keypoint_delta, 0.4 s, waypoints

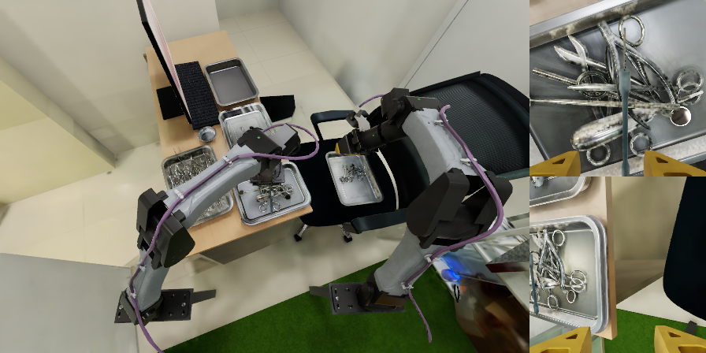R 250 570 379, -56 82 14, 81 51 28, 29. L 9 612 295, 4 98 19, 100 -4 2, 29. Camera 736, 0 89 45, 100 0 0

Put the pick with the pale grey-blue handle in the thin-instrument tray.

R500500500504502502496498499 L492496507509492514519498512
